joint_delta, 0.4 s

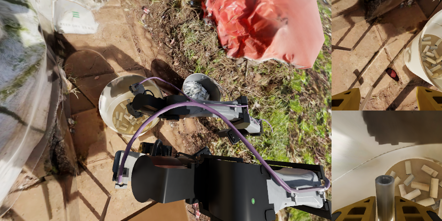R joints 58 150 139 -38 16 49, 391 346 346, 57 38 -73, 15 -92 -36, 14. L joints 54 77 90 -75 0 -1, 174 421 541, 28 39 -88, 82 -58 0, 53. Camera 218 422 930, 13 -33 -93, -48 -85 24

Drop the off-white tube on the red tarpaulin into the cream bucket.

R510500500518519489539 L500500500500500500501
